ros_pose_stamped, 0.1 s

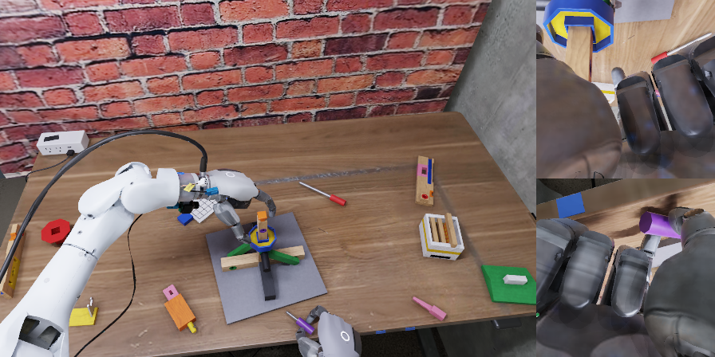R 317 -60 13, 42 28 -86, -61 79 -3, 13, tips -52 -155 227, -52 -175 228, -26 -147 133, -5 -150 127, 11 -158 120. L 504 25 161, -18 -17 -97, 71 -70 -1, 73, tips -84 127 218, -84 214 217, -34 149 119, -14 153 120, 4 157 115. Camera 41 66 873, 64 -10 -76, -15 -99 0
right_pose: {position: {x: 0.3168, y: -0.0605, z: 0.0126}, orientation: {x: -0.314, y: 0.913, z: 0.069, w: 0.252}}
right_gripper: {position: 0.0127}
right_thumb: {thumb_x: -0.0523, thumb_y: -0.1548, thumb_z: 0.2269}
right_index: {index_x: -0.0515, index_y: -0.1748, index_z: 0.2278}
right_middle: {middle_x: -0.0262, middle_y: -0.1472, middle_z: 0.1325}
right_ring: {ring_x: -0.0051, ring_y: -0.1500, ring_z: 0.1270}
right_little: {little_x: 0.0114, little_y: -0.1582, little_z: 0.1204}
left_pose: {position: {x: 0.5042, y: 0.0252, z: 0.1605}, orientation: {x: 0.915, y: 0.382, z: -0.118, w: 0.044}}
left_gripper: {position: 0.0734}
left_thumb: {thumb_x: -0.0836, thumb_y: 0.1267, thumb_z: 0.2177}
left_index: {index_x: -0.0835, index_y: 0.2137, index_z: 0.2173}
left_middle: {middle_x: -0.0338, middle_y: 0.1493, middle_z: 0.1194}
left_ring: {ring_x: -0.0143, ring_y: 0.1531, ring_z: 0.1195}
left_little: {little_x: 0.0038, little_y: 0.1571, little_z: 0.1147}

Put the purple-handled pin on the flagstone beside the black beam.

right_pose: {position: {x: 0.3161, y: -0.0616, z: 0.0085}, orientation: {x: -0.313, y: 0.914, z: 0.071, w: 0.248}}
right_gripper: {position: 0.0000}
right_thumb: {thumb_x: -0.0523, thumb_y: -0.1547, thumb_z: 0.2270}
right_middle: {middle_x: -0.0262, middle_y: -0.1472, middle_z: 0.1324}
right_ring: {ring_x: -0.0051, ring_y: -0.1499, ring_z: 0.1271}
left_pose: {position: {x: 0.5043, y: 0.0252, z: 0.1605}, orientation: {x: 0.915, y: 0.383, z: -0.118, w: 0.044}}
left_gripper: {position: 0.0758}
left_thumb: {thumb_x: -0.0837, thumb_y: 0.1268, thumb_z: 0.2177}
left_index: {index_x: -0.0833, index_y: 0.2132, index_z: 0.2174}
left_middle: {middle_x: -0.0338, middle_y: 0.1492, middle_z: 0.1195}
left_little: {little_x: 0.0038, little_y: 0.1572, little_z: 0.1146}
